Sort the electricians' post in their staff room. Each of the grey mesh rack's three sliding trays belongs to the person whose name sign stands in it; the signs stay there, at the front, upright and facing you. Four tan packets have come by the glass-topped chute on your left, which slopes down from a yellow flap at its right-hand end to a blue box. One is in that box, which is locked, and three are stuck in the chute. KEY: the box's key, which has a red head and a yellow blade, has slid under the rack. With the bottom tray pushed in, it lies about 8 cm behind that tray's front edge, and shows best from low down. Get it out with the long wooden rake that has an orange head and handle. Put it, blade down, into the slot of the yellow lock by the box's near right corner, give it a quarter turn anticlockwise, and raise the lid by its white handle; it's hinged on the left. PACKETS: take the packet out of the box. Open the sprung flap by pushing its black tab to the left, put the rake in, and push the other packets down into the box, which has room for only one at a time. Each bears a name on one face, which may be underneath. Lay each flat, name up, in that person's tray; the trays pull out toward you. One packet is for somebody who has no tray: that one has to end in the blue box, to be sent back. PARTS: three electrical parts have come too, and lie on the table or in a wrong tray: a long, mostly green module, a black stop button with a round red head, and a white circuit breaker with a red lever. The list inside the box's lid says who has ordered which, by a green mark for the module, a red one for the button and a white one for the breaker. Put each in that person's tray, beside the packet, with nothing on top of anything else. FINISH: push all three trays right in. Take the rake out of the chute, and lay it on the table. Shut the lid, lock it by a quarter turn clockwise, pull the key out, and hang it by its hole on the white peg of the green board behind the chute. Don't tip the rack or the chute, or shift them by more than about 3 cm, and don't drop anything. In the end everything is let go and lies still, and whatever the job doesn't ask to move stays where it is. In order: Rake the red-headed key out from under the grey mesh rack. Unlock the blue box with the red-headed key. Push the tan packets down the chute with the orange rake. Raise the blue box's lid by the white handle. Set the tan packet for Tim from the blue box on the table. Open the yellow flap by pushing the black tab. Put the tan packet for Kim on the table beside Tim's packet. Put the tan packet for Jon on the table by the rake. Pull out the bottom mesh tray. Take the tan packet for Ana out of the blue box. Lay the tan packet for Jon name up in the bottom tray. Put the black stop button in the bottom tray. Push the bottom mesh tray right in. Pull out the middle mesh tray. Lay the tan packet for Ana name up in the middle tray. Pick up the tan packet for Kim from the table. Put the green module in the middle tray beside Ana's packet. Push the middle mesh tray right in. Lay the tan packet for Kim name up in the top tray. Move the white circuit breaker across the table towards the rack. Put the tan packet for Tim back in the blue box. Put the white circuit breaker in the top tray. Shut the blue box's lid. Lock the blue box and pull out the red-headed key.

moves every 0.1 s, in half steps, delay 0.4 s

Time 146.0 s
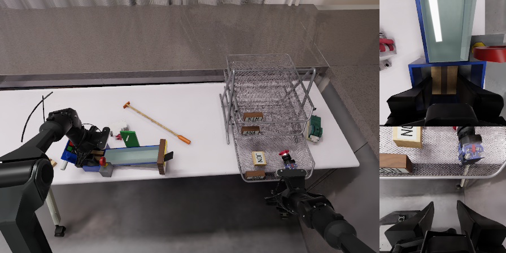C555 R577688313510586549599488500042 L412692351511599501490502401042

R496482533527508510500
R499484529520506507500
R498486524515502505500
R498488524514502503500
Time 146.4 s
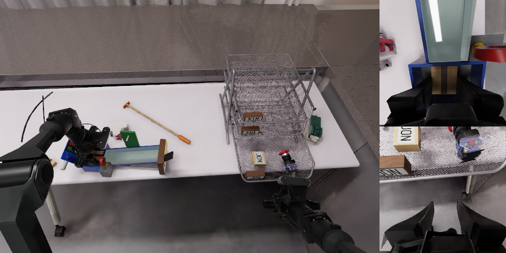C555 R576690314507580560600497493042 L412692351511599501490502401042

R495488524515502505500
R495488524515502505500
R496488521512502504500
R499488517508502502500
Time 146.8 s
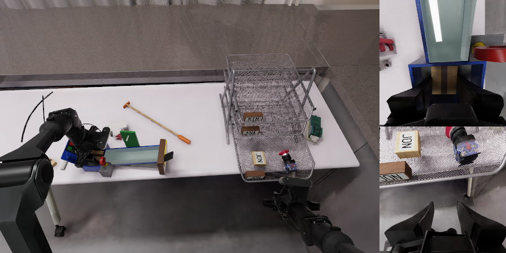C555 R576690315507578562600498492042 L412692351511599501490502401042

R500492512505502501500
R498494508
R498494508
R499496505
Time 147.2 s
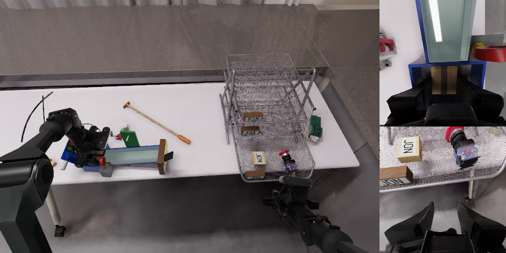C555 R576689317506575565600500491042 L412692351511599501490502401042

R499496503
hold
hold
hold
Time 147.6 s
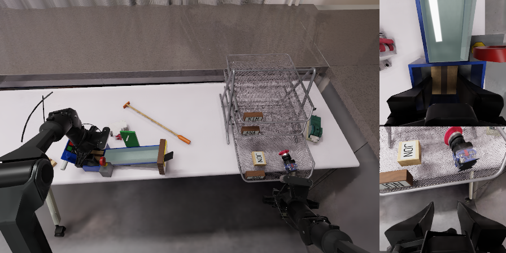C555 R576689317507575566599500490042 L412692351511599501490502401042

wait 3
R501496521502498499500
R501492544
R500492554504498500500
R500494554507498500500
R499492566512498500500
R497486585518496499500
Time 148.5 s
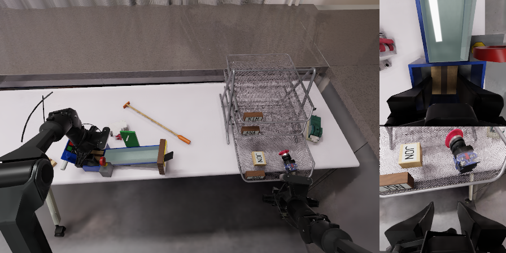C555 R576688320506574567600500491042 L412692351511599501490502401042

R497480604523496500500
R498474613528498500500
R497474616528498500500
R497472616525498499500
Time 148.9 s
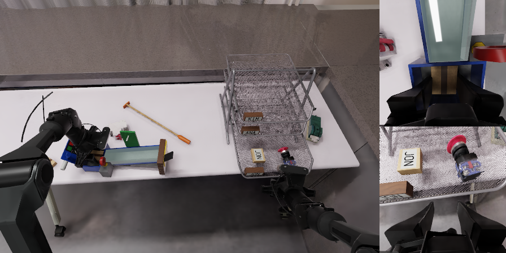C555 R576689329505573568600500493042 L412692351511599501490502401042

R497474604522498498500
R497476593519498500500
R496478572516498500500
R497478558514498501500
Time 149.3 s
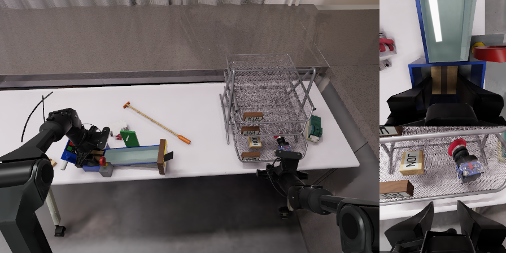C555 R575689346504567574600500494042 L412692351511599501490502401042

R498476543512500500500
R496476537510500501500
R498476524510500501500
R499476514508500502500
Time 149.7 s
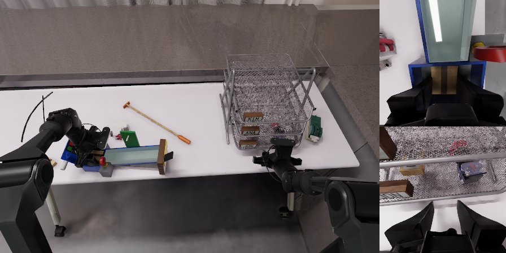C555 R575690357503565576600500496042 L412692351511599501490502401042

R499474510508500502500
R499474510510500501500
R500474512509500499500
R500474512509500499500
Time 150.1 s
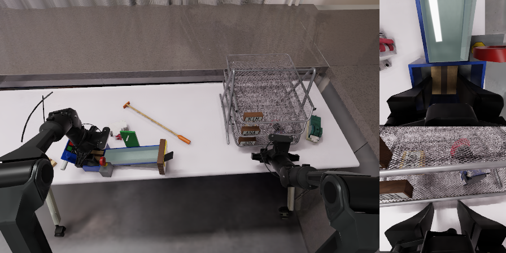C555 R574691360503565576600500496042 L412692351511599501490502401042

R499474510510500501500
R501476509508500502500
R501476509507500500500
R501478509507500500500
R502482508507500500500
R501488506
R502492503
R502492503
R502494503
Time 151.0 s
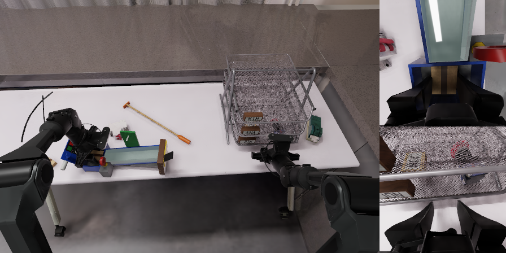C555 R574689360503564577600500497042 L412692351511599501490502401042

R502494503
R502494503
R502494503
R500494504
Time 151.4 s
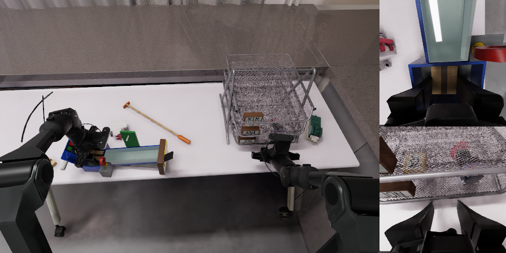C555 R574689360502564577600500497042 L412692351511599501490502401042

R500494504
R502494503
R500496504
R500496504
R499496503
R499496503
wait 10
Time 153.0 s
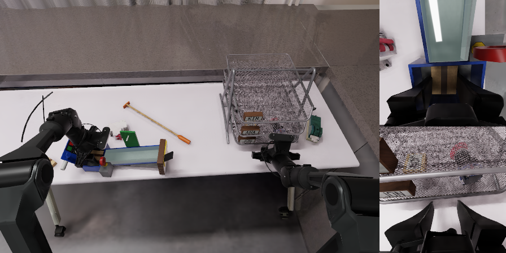C555 R574689360502563577600500497042 L412692351511599501490502401042

R500506481497500499500
R500510461
R501510455
R502516452495502499500
R503540450484502500500
R502552452478502499500
R509544445481514516500
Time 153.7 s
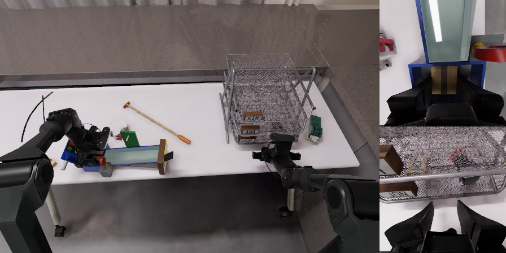C555 R574684361502557582600500497042 L412692351511599501490502401042

R515534435486526534500
R527518447495544561500
R532506467500556579500
R533500478505560590500
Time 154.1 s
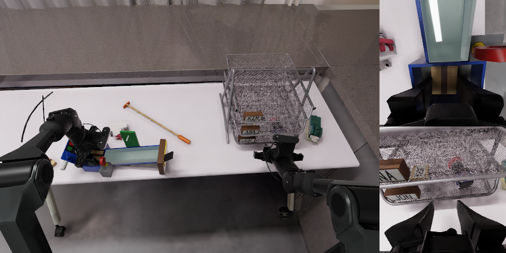C555 R574682358503556583600502495042 L412692351511599501490502401042

R533502478507560594500
R533502478509558597500
R532504479509556597500
R528508476507550594500
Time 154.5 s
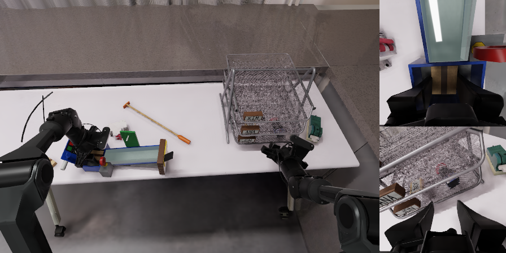C555 R580675356507549587585542469042 L412692351511599501490502401042

R527512475507544589500
R522518475504536577500
R519522477501528564500
R509538476493516539500
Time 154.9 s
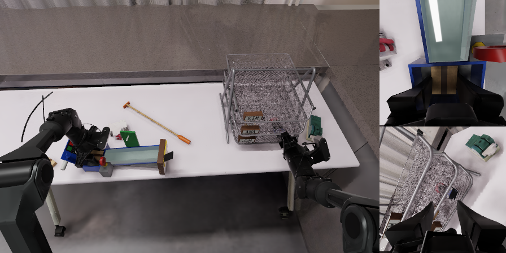C555 R586666357512540591537583459042 L412692351511599501490502401042

R503548477485508518500
R498556478480502505500
R498558478479500501500
R497560479479500501500
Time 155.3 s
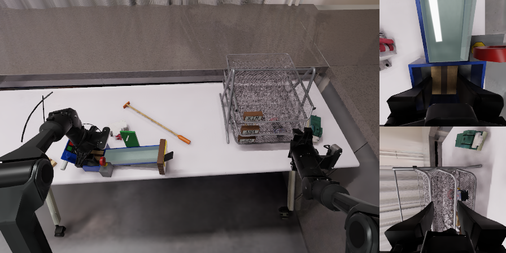C555 R590660357515533593495594467042 L412692351511599501490502401042

R497560479479500501500
R499552482481500500500
R499542487484498500500
R498526492490498499500
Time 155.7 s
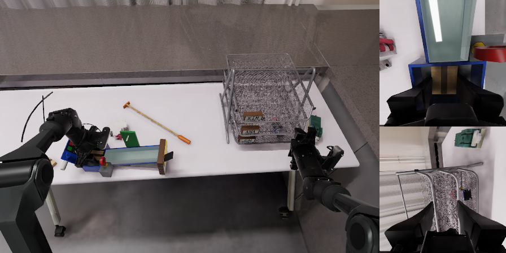C555 R589660357515533593493594468042 L412692351511599501490502401042

R500514496
R500506500
hold
hold
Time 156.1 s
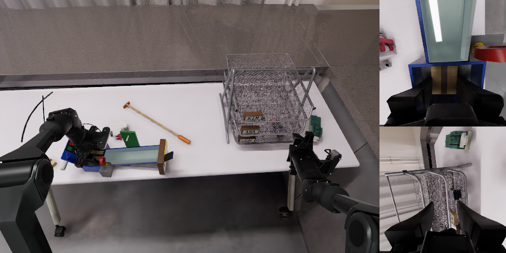C555 R589666355515540590493592461042 L412692351511599501490502401042

hold
hold
hold
hold
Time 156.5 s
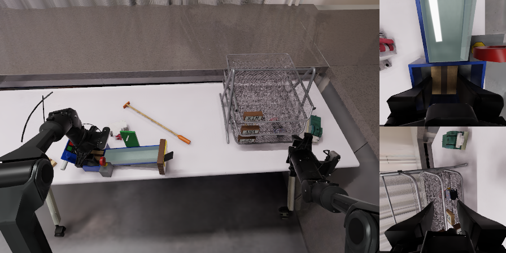C555 R589667354514541590493591460042 L412692351511599501490502401042

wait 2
R503496521503500501500
R506492541504500500500
R507496551
R505502551
R502508543
R501506537
R502504531504500502500
R501502530
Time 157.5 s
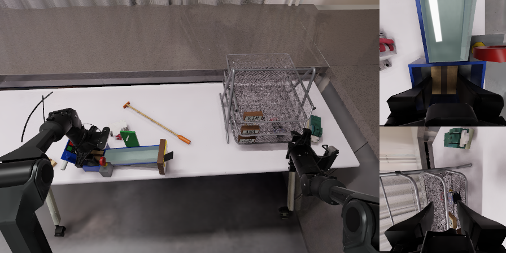C555 R590669361514541590494591459042 L412692351511599501490502401042

R500498519504500502500
R496494509
R496490505
R496486505
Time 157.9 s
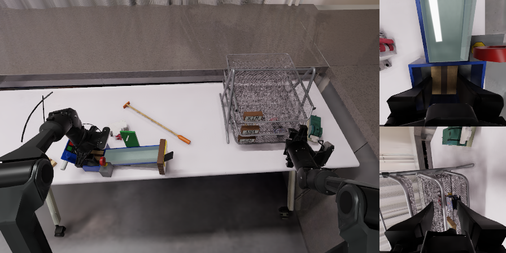C555 R591672365514542590494591459042 L412692351511599501490502401042

R496486505503502501495
R496486505503502501495
R498486504503500501492
R499488503503500501492
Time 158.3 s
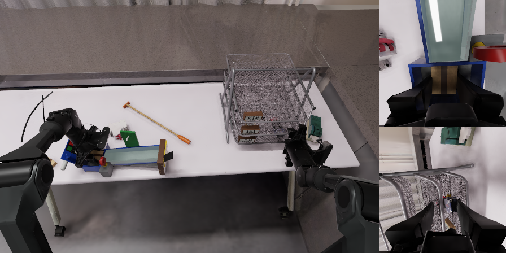C555 R591673366514542590494591458042 L412692351511599501490502401042

R501490502503500501492
R500490500503500501492
R500492500501500502492
R500494500501500502492
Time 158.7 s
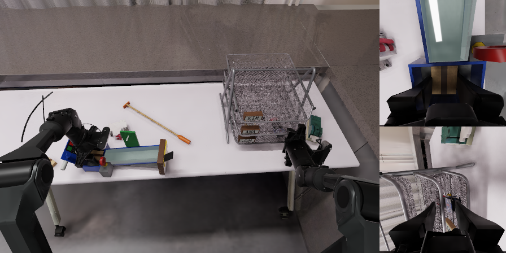C555 R591673366514542590493591459032 L412692351511599501490502401042

R500498500500500500492
R502500499500500500492
R502500499500500500492
R502500499500500500494
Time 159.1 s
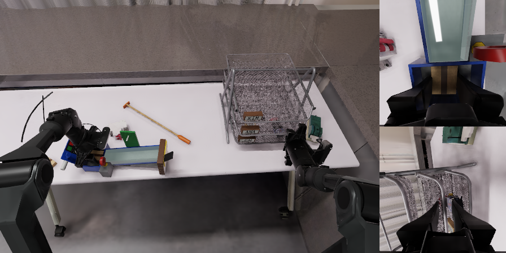C555 R591672367514541590493591459020 L412692351511599501490502401042

R500500500500500500495
R500500500500500500495
R500502500500500500495
R500500500500500500506
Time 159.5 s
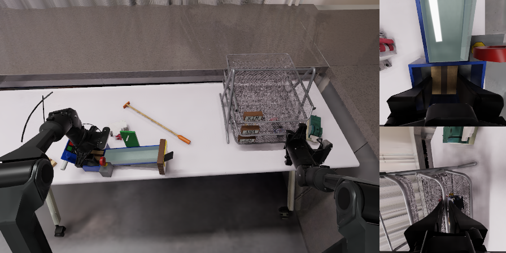C555 R591672367514541590493591460011 L412692351511599501490502401042

hold
hold
hold
R499514463496502500500
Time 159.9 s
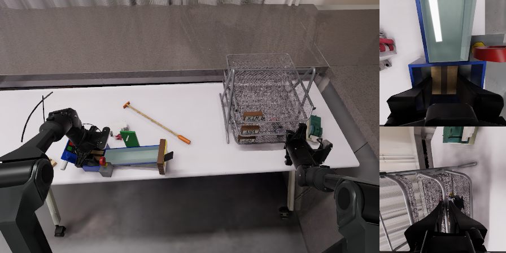C555 R591672367514541590493591460011 L412692351511599501490502401042

R500526426492504502500
R499524405492506502500
R500522402490506503500
R500520407489506504500
R503520407487508505500
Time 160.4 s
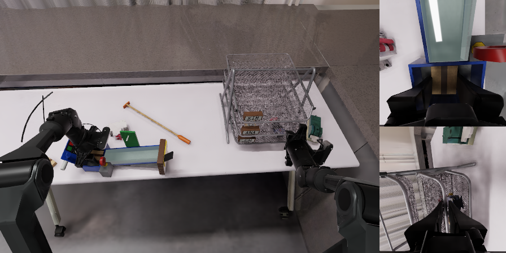C555 R591672363514541590493591459011 L412692351511599501490502401042

R502518410487508505500
R503516412487510505500
R505514418488510507500
R506512424490510506500
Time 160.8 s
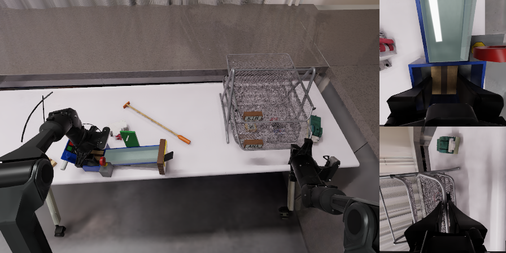C555 R591672348517543589493590457011 L412692351511599501490502401042

R506508440492510507500
R507504454495510508500
R508502474498508508506
R509500492500506507500
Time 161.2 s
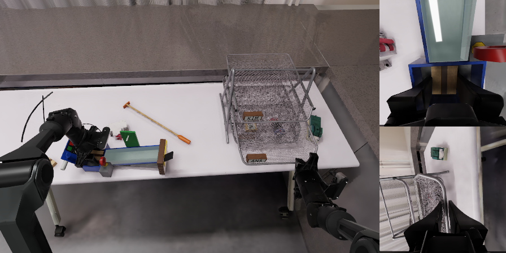C555 R591672334519548586492588453012 L412692351511599501490502401042

R508500502501506506500
R508500505501506506500
R508500505501506506520
R508500505502506508520
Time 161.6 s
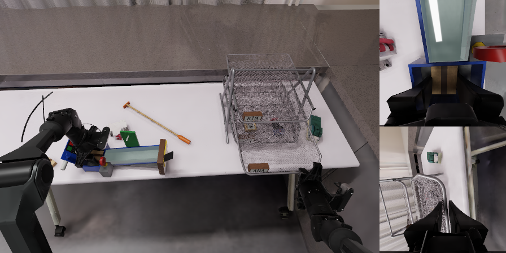C555 R591672328520550584491587451012 L412692351511599501490502401042

R505504504500504504512
R503512501
R501512502
R500512500
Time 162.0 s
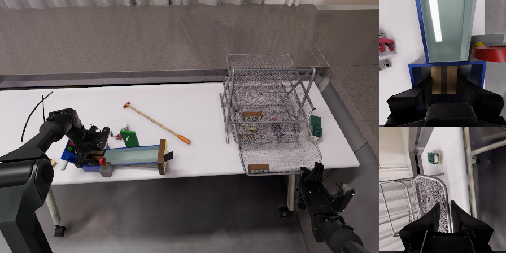C555 R592670329521548585489587453030 L412692351511599501490502401042

R498510501
R498506501
hold
hold
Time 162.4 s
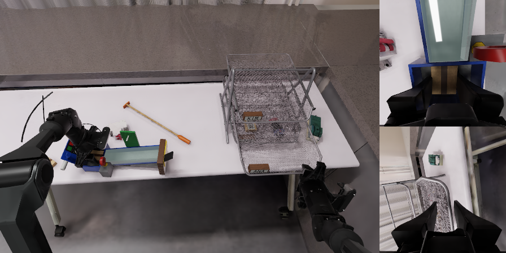C555 R593671329522549585487587453031 L412692351511599501490502401042

hold
R492494484 L500490484496500500500
R487490466 L499478470492500498500
R480474451498498497500 L497446467507498500500
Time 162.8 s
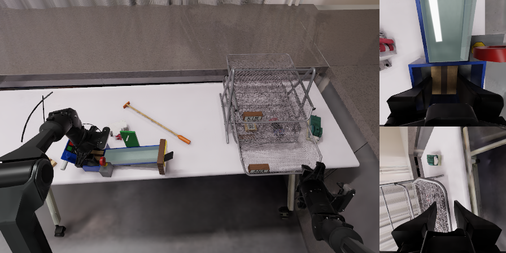C555 R593672329522550584487587452031 L412692351511599501490502401042

R475468443495498491500 L495420468523496503500
R481450456494502490500 L492402447526484505500
R487440470493504492500 L486396429523472507500
R484432505485506502540 L522402428519458493500
R477428532478504511540 L558408442519452477500
